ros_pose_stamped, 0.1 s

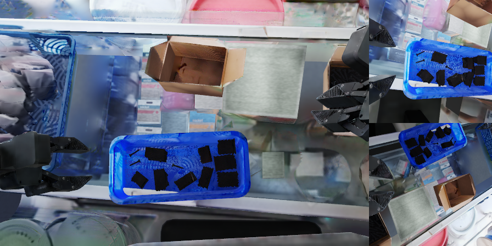R 317 -135 186, 16 48 -86, 89 -44 -8, 20. L 236 296 83, 9 -47 -88, -99 -15 -2, 47. Camera 152 -4 860, 21 13 -97, 3 -99 -13
right_pose: {position: {x: 0.3170, y: -0.1348, z: 0.1865}, orientation: {x: -0.825, y: -0.501, z: -0.200, w: 0.171}}
right_gripper: {position: 0.0195}
left_pose: {position: {x: 0.2360, y: 0.2959, z: 0.0826}, orientation: {x: 0.733, y: -0.634, z: 0.194, w: 0.152}}
left_gripper: {position: 0.0467}

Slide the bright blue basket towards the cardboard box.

right_pose: {position: {x: 0.3174, y: -0.1299, z: 0.1854}, orientation: {x: -0.823, y: -0.506, z: -0.196, w: 0.169}}
right_gripper: {position: 0.0197}
left_pose: {position: {x: 0.2350, y: 0.2948, z: 0.0793}, orientation: {x: 0.725, y: -0.642, z: 0.191, w: 0.160}}
left_gripper: {position: 0.0463}
